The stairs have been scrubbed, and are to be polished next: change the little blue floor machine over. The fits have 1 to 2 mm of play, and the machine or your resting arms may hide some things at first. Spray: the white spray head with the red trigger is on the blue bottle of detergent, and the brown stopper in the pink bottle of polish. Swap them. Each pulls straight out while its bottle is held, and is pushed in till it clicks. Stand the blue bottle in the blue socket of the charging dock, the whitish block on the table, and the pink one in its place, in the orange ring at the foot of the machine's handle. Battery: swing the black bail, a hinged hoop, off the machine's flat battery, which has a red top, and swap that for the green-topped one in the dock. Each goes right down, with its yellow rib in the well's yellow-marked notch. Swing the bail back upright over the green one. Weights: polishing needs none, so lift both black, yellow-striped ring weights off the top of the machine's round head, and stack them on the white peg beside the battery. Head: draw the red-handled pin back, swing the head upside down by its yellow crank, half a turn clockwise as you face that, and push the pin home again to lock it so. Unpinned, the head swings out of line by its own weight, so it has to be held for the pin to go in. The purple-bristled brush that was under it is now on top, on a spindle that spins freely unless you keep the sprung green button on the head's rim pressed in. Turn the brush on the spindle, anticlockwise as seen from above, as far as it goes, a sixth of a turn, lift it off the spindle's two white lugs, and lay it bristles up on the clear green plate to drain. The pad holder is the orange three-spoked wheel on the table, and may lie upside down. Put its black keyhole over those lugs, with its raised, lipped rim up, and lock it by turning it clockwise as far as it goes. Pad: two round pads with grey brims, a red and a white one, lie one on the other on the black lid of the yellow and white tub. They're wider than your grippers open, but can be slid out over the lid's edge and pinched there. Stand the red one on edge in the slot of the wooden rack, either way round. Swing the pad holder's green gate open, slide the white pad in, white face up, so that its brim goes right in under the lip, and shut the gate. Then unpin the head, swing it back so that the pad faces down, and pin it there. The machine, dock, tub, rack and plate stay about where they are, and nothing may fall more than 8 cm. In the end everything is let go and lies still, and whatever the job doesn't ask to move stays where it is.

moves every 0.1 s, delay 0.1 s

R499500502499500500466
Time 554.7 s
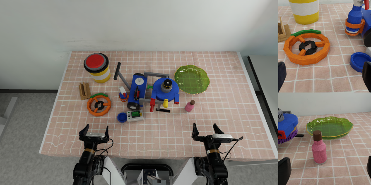C562 R581706308502524597600504497102 L438711305510537592599503488102

R498499505498499500466
R496499512495498499480
R495496519494497498500
R494495525494496497500
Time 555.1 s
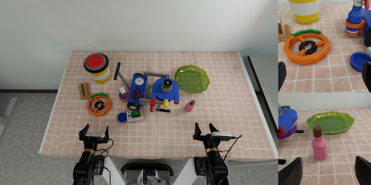C562 R580708310501531595600504497068 L438711305510537592599503488102

R493495529494496497500
R492501533494495497500
R492505535494495497500
R492512536494495497500
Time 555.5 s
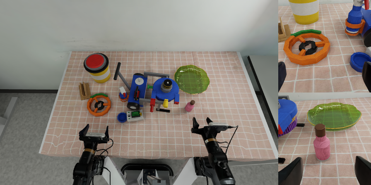C562 R578710318498542591600503500068 L438711305510537592599503488102

R492515535494495497500
R493509525497497498500
R494509521498497498500
R496512519498498498500
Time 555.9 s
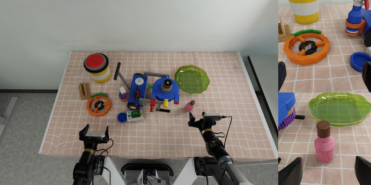C562 R576717327496550586600501504068 L438711305510537592599503488102

R496513518498498498500
R496510517499498498500
R497506514
R498504512500498499500
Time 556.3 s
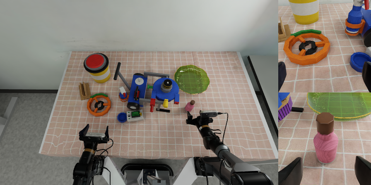C562 R576723331495555583600500506068 L438711305510537592599503488102

R498503510
R497504509
R498504509500499499500
R498503509
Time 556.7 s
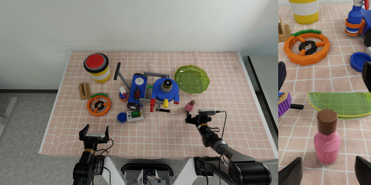C562 R575726332494557582600500507068 L438711305510537592599503488102

R499503509
R499501507
R499498506
R499497505
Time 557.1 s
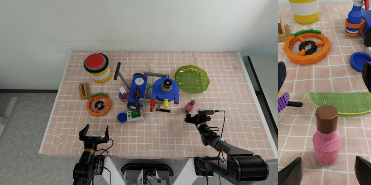C562 R575727334494558581600500507068 L438711305510537592599503488102

R499497504
R499497504
R499497504
R499497504
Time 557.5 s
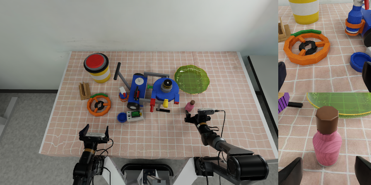C562 R575727334494557582600500507068 L438711305510537592599503488102

R499498503
hold
hold
hold
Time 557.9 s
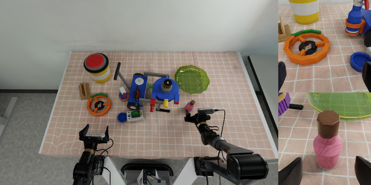C562 R575727335494556582600499508068 L438711305510537592599503488102

hold
R500501502 L503498500499502501460
R500503504501499500500 L506496500497504502460
R499506510503498500500 L513489500493509504460
R499509515505498501500 L520483500491513506473
